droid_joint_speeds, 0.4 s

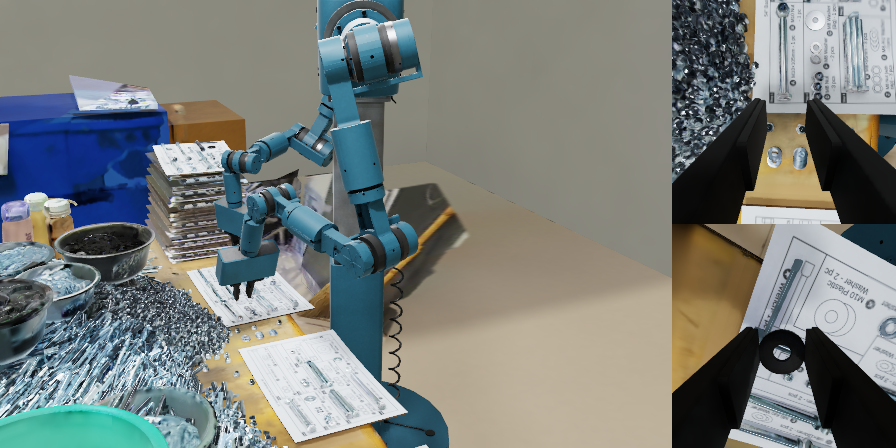R joints 119 -92 25 72 24 -95 13, 334 -203 61, -5 -13 -99, -74 67 -5, 28. L joints -76 -81 142 -115 -1 74 13, 292 166 101, 18 -40 -90, -90 -43 1, 25. Torso joints 414. Base. Camera 101 1784 873, -2 -94 -34, -100 3 0

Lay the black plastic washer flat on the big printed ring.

[-0.23, -0.06, 0.01, -0.07, -0.17, 0.12, 0.37, 0.66, 0.00, 0.00, 0.00, 0.00, 0.00, 0.00, 0.00, 0.67, 0.000, 0.000, 0.000, 0.000]
